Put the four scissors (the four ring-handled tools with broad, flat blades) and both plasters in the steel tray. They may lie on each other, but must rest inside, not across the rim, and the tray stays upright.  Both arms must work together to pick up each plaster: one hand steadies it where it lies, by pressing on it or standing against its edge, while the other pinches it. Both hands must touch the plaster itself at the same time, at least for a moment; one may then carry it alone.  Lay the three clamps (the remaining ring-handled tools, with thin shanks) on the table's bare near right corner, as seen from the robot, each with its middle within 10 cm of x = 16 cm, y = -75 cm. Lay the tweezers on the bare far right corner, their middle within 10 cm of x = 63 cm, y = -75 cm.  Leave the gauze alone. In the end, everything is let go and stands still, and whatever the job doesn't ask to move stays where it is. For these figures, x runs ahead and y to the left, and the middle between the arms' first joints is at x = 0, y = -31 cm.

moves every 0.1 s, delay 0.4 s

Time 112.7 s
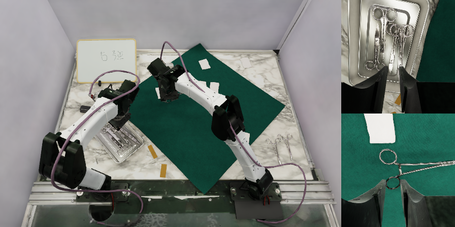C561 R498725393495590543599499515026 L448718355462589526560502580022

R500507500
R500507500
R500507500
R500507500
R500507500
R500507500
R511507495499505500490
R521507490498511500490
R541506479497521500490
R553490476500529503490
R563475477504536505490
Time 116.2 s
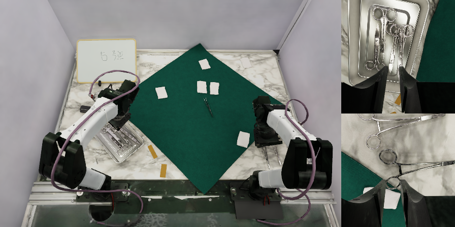C561 R601735341542591494488499401025 L448718355462589526560502580022

R506505490496500496510
R506505488496500496508
R506505487495500496500
R505505488496500497500
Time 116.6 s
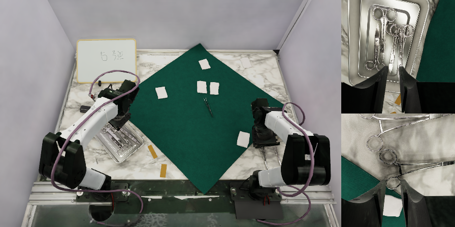C561 R601739343542591496488501401025 L448718355462589526560502580022

R504503492497500498500
R502501495
R501500498
hold
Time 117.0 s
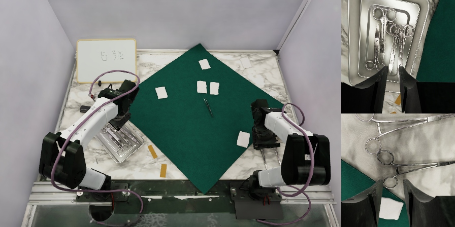C561 R602740342544590495488501401035 L448718355462589526560502580022

hold
hold
R500479499
R500458499
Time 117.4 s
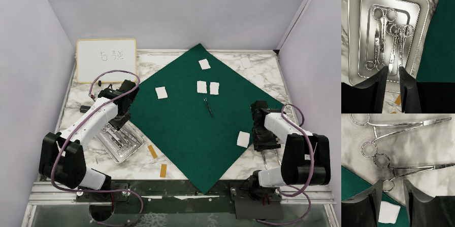C561 R603740340545589494488499401035 L448718355462589526560502580022

R494452506500496501500
R489454512502492502500
R475471520501477505500
R462484528499463507500
R451490541501451509500
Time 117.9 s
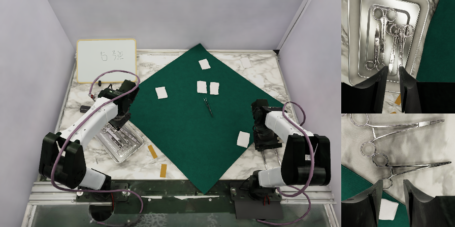C561 R603736340545589493488498401035 L448718355462589526560502580022

R444493552503446510500
R442494559506444509487
R440493562508442508487
R439491563511441507491
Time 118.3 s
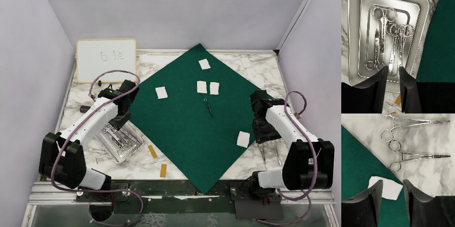C561 R598727346544590501507498400035 L448718355462589526560502580022

R438490564513441506500
R438488565515441504500
R437487566517440502500
R436485567520440501500
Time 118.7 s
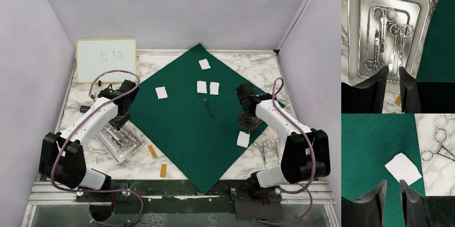C561 R583728358534592520555498417023 L448718355462589526560502580022

R434483567522440500500
R436482566523444499500
R436481564524448499500
R448485553522459501500
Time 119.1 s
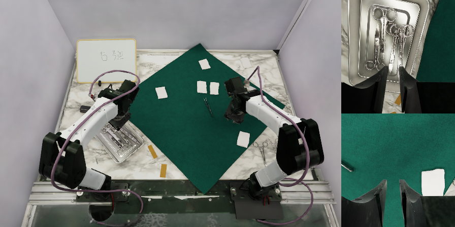C561 R569729371517591538590502456023 L448718355462589526560502580022

R458489541520467503500
R469493530516478504500
R475497523513485505500
R479498516509489506500
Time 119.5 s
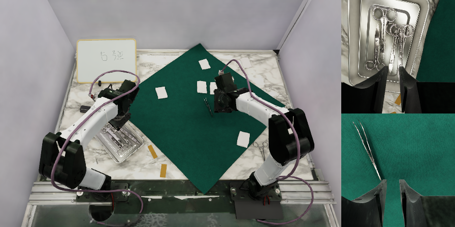C561 R556731383499586551600499502023 L448718355462589526560502580022

R480496512508491506500
R481491511507492506500
R481489512508493506500
R481488511507493506500
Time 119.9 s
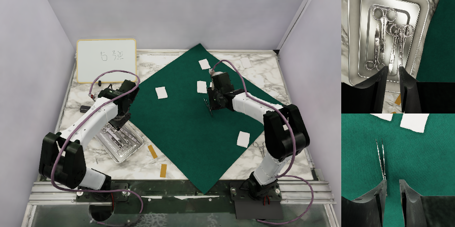C561 R552733389492581557598497519023 L448718355462589526560502580022

R482489511507494507500
R484490509506494506500
R487491507505496505500
R492494504503498503500
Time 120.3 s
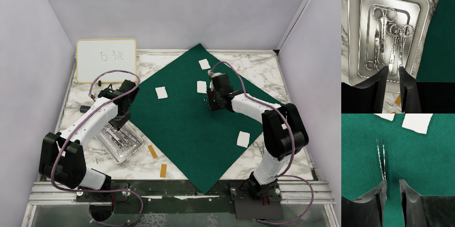C561 R551734389491581558598496521023 L448718355462589526560502580022

R496496502
R500497501
R501498500
R502498500
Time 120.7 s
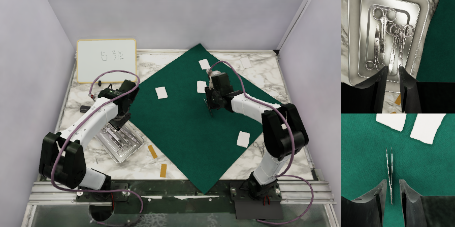C561 R548732392484578561597500525023 L448718355462589526560502580022

R502498500
R502499500
R502499500
R501499500
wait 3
R501502498
R501506496
R501509496
R501511497
R499510500
R498510502
R498512502
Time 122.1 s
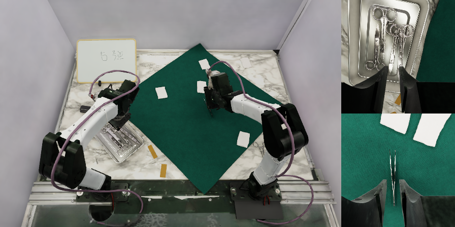C561 R547733391483577561597500526023 L448718355462589526560502580022

R499515502
R499518502
R499520502
R499522501
